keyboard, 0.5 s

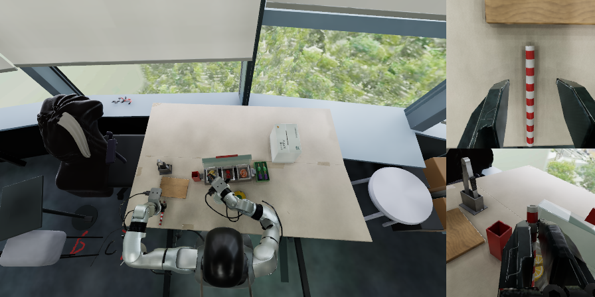R -70 878 272, -65 20 73, 73 -11 68, 8. L -318 1001 162, 3 96 28, 100 -1 -7, 40. Camera 1050, -1 90 43, 100 1 0

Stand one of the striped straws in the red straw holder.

R> a25 r10 w11 i2 q3 j2 x8 L> x1
